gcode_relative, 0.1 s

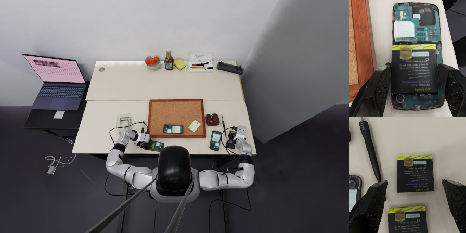R 284 -381 42, 61 -14 -78, -23 -97 -1, 62. L 231 174 23, -11 -62 -77, -99 15 3, 51. Camera -46 -2 1002, 44 1 -90, 1 -100 -1

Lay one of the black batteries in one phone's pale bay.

T1 G91 G1 X0.0 Y0.0 Z0.0 A0.0 B0.0 C0.0 S62.8
T2 G91 G1 X0.0 Y0.0 Z0.0 A0.0 B0.0 C0.0 S15.8
